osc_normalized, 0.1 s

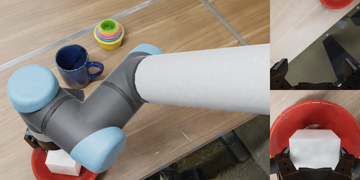R 416 64 69, 0 0 -100, -61 -79 0, 62. L 325 252 311, -2 1 -100, -67 -74 1, 85. Camera 111 59 793, 44 -25 -86, -50 -87 0

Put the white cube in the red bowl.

[0.000, -0.001, -0.007, 0.000, 0.000, 0.000, 0.48, 0.000, 0.000, 0.000, 0.000, 0.000, 0.000, -1.00]
